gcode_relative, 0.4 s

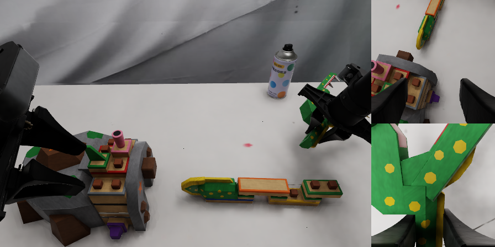R 397 -274 91, 28 18 -94, -63 -71 -32, 24. L 216 138 233, 22 -60 -77, -96 -25 -8, 53. Camera 27 -15 471, 73 4 -68, 0 -100 -5

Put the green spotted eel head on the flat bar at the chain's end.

T1 G91 G1 X-17.6 Y35.3 Z21.4 A6.7 B-1.6 C-8.2 S11.8
T2 G91 G1 X11.9 Y-24.4 Z15.1 A-3.9 B5.9 C7.0 S52.9
